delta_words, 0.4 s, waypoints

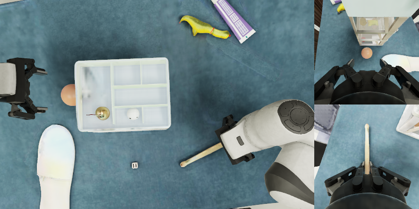R 196 967 -18, -21 96 -16, -45 5 89, 14. L -291 871 113, 45 89 1, 4 -1 -100, 85. Camera 998, 0 100 9, 100 0 0

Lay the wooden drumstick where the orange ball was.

R left 6 down 7 away 11 tipaway 2 ccw 1 tipleft 1 close 14 L right 0 open 1
